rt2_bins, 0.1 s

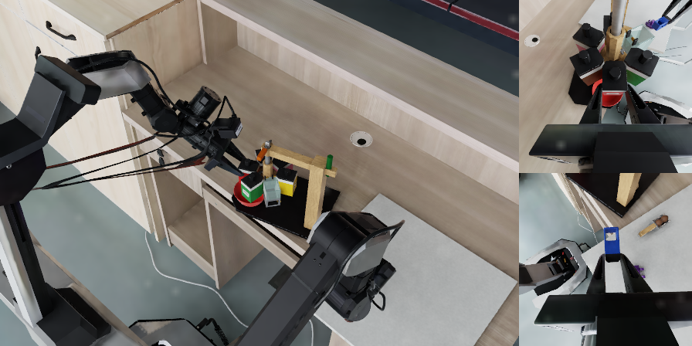R 377 -272 77, 41 63 -66, 83 -56 -2, 24. L 459 28 135, 30 -76 -57, -93 -38 2, 34. Camera -151 -547 1073, 50 43 -75, 65 -76 0

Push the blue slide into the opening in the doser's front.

0 128 136 130 128 127 130 255 128 128 128 128 128 128 255
